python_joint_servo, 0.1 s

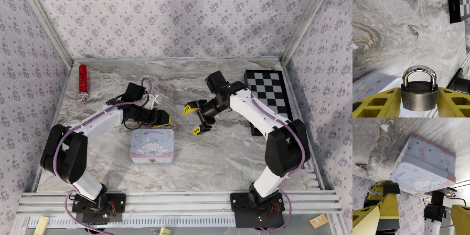R joints 26 95 76 -55 -42 94, 269 -50 160, -10 68 -72, -89 -38 -23, 68. L joints -27 92 59 -26 43 -25, 286 46 127, 5 -77 -63, -23 -63 74, 31. Camera -175 0 952, 51 1 -86, 0 -100 -1
right.servo_j([0.447, 1.667, 1.335, -0.955, -0.727, 1.637])
right.gripper.move(0.068)
left.servo_j([-0.464, 1.604, 1.037, -0.462, 0.751, -0.440])
left.gripper.move(0.031)

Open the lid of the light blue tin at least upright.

right.servo_j([0.586, 1.594, 1.284, -0.871, -0.439, 1.641])
right.gripper.move(0.061)
left.servo_j([-0.361, 1.491, 0.909, -0.424, 0.839, -0.101])
left.gripper.move(0.000)
